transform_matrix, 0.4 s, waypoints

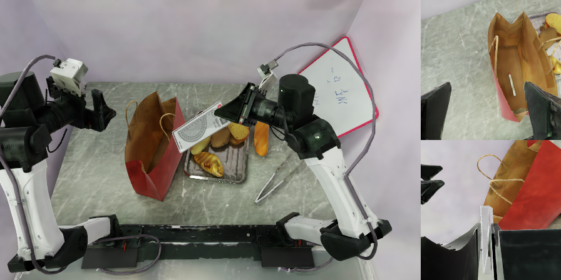R 242 -58 438, 54 80 -24, 40 -50 -77, 9. L 248 268 440, 84 -33 -43, -36 -93 1, 86. Camera -166 -12 971, 51 -3 -86, -1 -100 3
right matrix: 0.737 0.403 0.542 0.242 -0.319 -0.501 0.805 -0.058 0.596 -0.766 -0.241 0.438; gripper: 0.009
left matrix: 0.404 -0.359 0.841 0.248 -0.150 -0.933 -0.327 0.268 0.902 0.006 -0.431 0.440; gripper: 0.086

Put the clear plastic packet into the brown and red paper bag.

right matrix: 0.597 0.507 0.621 0.237 -0.213 -0.646 0.733 -0.061 0.773 -0.570 -0.278 0.447; gripper: 0.003
left matrix: 0.490 -0.136 0.861 0.247 -0.050 -0.991 -0.128 0.317 0.870 0.020 -0.493 0.416; gripper: 0.087
